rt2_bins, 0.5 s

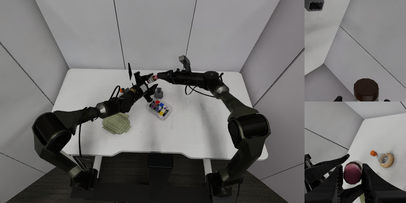R 391 -27 298, 33 90 -29, 48 -42 -77, 20. L 386 13 271, 82 -52 -25, 51 44 74, 44. Camera -162 -14 910, 56 3 -83, 5 -100 0

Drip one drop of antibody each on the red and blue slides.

0 128 128 128 128 128 128 235 128 128 129 129 129 129 223
